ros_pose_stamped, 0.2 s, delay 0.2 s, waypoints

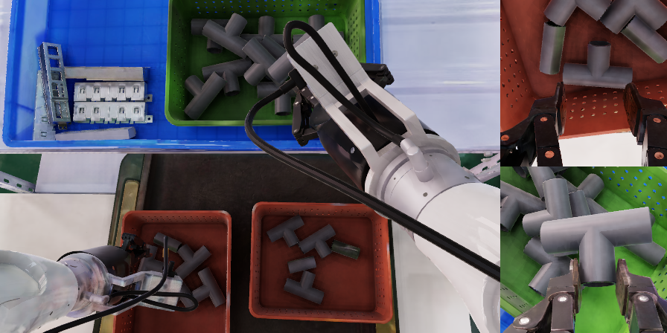R 704 -15 427, 70 30 -65, 57 -78 26, 22. L 459 255 163, 12 -2 -99, -98 18 -12, 40. Camera 455 18 896, 26 8 -96, 6 -100 -6
right_pose: {position: {x: 0.7043, y: -0.0149, z: 0.4274}, orientation: {x: -0.845, y: -0.334, z: -0.418, w: 0.010}}
right_gripper: {position: 0.0216}
left_pose: {position: {x: 0.4587, y: 0.2548, z: 0.1628}, orientation: {x: -0.638, y: 0.767, z: -0.046, w: 0.040}}
left_gripper: {position: 0.0401}

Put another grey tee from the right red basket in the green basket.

right_pose: {position: {x: 0.7181, y: -0.0120, z: 0.4254}, orientation: {x: -0.842, y: -0.321, z: -0.433, w: 0.010}}
right_gripper: {position: 0.0000}
left_pose: {position: {x: 0.4546, y: 0.2565, z: 0.1468}, orientation: {x: -0.633, y: 0.772, z: -0.044, w: 0.039}}
left_gripper: {position: 0.0411}
